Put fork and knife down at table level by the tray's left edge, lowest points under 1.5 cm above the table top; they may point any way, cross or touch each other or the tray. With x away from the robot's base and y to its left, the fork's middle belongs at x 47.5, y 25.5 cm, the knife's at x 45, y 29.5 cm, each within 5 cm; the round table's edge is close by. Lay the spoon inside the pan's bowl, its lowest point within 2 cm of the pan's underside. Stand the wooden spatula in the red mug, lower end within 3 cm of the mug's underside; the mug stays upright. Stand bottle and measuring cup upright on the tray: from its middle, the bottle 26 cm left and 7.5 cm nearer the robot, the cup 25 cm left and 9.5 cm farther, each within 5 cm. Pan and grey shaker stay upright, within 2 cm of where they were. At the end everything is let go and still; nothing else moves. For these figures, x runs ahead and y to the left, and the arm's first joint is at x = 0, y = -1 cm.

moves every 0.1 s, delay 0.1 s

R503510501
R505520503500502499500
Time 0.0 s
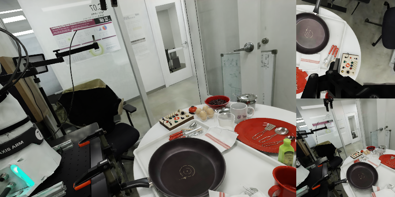C520 R472464407479598507441482579088e388400331

R511543506499504498492
R515563508499505497492
R518581509498507497487
R520591510497508497493
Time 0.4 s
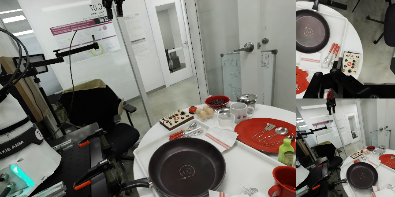C520 R475475409481598508443483580079e391400333

R521595509496509496488
R523595509496509496494
R523594509496509495489
R524593510496509495494
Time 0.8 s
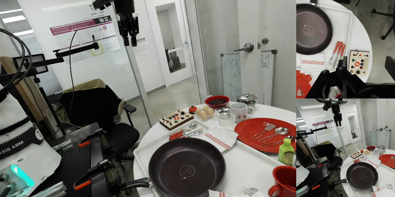C520 R482503413484599507449486585066e400401339

R524593510497509495487
R524593511497509496492
R525593511497509496486
R525594511497509496493
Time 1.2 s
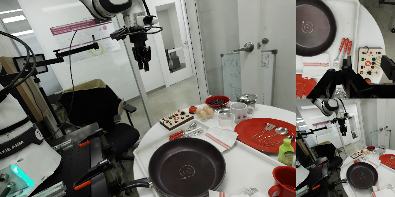C520 R489530415489599505456490589052e414405348

R526594513497509496488
R527594515497508496494
R529593517497508496487
R531594518497509496493
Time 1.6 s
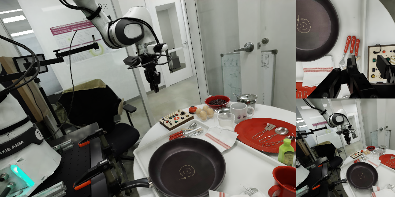C520 R494558418493600503463494593039e431415360

R532595518497508496488
R533596518497508495495
R533592517498507495491
R532588517498506496500
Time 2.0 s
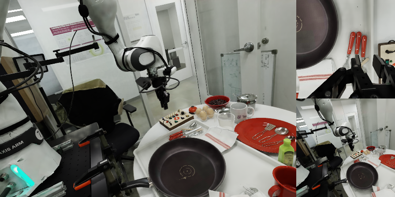C520 R500584421496600502470497595027e445432372

R530580516498505497495
R529573515499504497500
R527563514499503497500
R525556513499503497500
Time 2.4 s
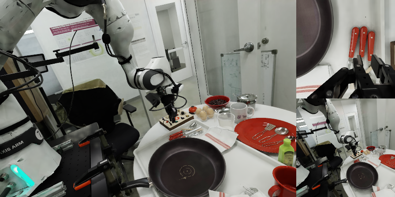C520 R506608424497600500473499596022e453452380

R522547511500502497500
R520539511500502497500
R516530509
R514524507
